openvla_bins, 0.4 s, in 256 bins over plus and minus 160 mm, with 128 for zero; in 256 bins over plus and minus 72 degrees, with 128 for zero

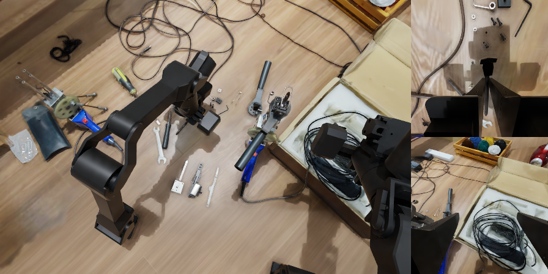R 308 -6 514, 23 -51 83, 95 30 -8, 86. L -47 -62 771, 2 26 97, 79 59 -17, 5. Camera 778, 0 -27 -96

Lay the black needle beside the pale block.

128 128 128 128 128 128 255 126 133 124 128 130 139 0
